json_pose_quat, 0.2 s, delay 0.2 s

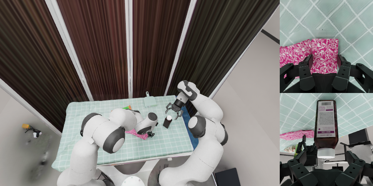R 531 -294 161, -63 51 -58, -63 -78 0, 85. L 423 -90 25, 3 8 -100, -58 -81 -8, 52. Camera -50 -20 1161, 64 0 -77, 2 -100 2
{"right": {"position": [0.531, -0.294, 0.161], "rotation": [0.153, -0.839, 0.295, 0.431], "gripper": 0.085}, "left": {"position": [0.423, -0.090, 0.025], "rotation": [0.044, -0.952, 0.304, -0.002], "gripper": 0.052}}

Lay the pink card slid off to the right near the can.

{"right": {"position": [0.531, -0.293, 0.162], "rotation": [0.153, -0.839, 0.295, 0.430]}, "left": {"position": [0.422, -0.089, 0.066], "rotation": [0.045, -0.951, 0.305, -0.002]}}
